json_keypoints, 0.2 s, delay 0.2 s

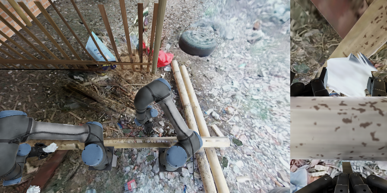R 205 -104 125, -87 -3 -50, -4 100 0, 0. L 64 729 260, 25 -34 -91, 81 59 0, 58. Camera -81 -46 1445, 50 -1 -87, 2 -100 2
{"right": {"points": [308.9, -100.2, 185.3, 205.4, -114.3, 125.4, 204.6, -94.1, 125.4]}, "left": {"points": [34.0, 770.4, 368.6, 94.9, 752.0, 259.8, 32.2, 706.4, 260.0]}}

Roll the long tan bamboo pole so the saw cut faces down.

{"right": {"points": [302.2, -100.4, 204.3, 198.5, -114.3, 144.6, 197.8, -94.4, 144.6]}, "left": {"points": [148.6, 708.2, 384.4, 187.7, 670.8, 275.8, 155.0, 654.1, 275.9]}}
